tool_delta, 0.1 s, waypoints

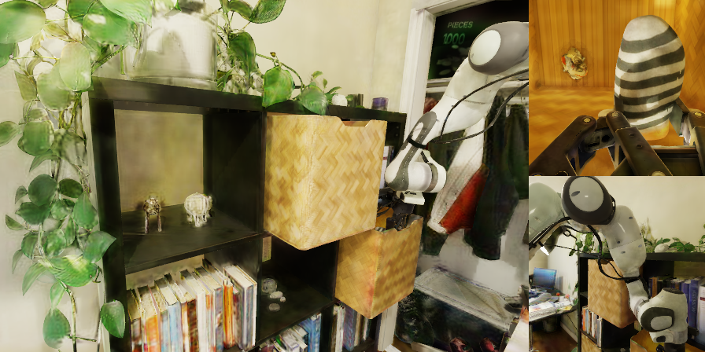R 513 400 950, -7 99 11, 81 -1 59, 44. Camera 646, 1 18 98, 100 -3 0

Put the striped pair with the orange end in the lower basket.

R505498539502501495460
